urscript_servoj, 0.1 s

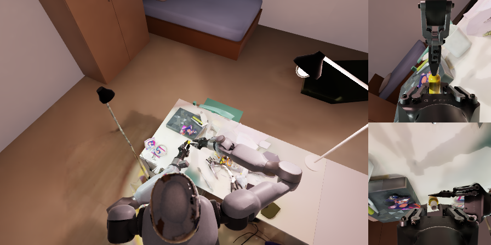R joints -11 29 -51 106 -109 27 3, 512 -118 110, 46 58 -67, -71 69 11, 27. L joints 53 -69 26 -97 19 33 -9, 533 -94 81, 84 -44 -31, -50 -46 -73, 24. Camera -102 -25 1352, 53 -4 -84, -10 -99 -2
servoj([-0.1993, 0.4996, -0.8916, 1.8488, -1.9010, 0.4630, 0.0461]) # right
rq_move(187) # right
servoj([0.9302, -1.2048, 0.4616, -1.6928, 0.3277, 0.5780, -0.1576]) # left
rq_move(195) # left

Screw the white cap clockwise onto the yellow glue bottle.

servoj([-0.1999, 0.5029, -0.8928, 1.8473, -1.9012, 0.4622, 0.0436]) # right
rq_move(255) # right
rq_move(255) # left
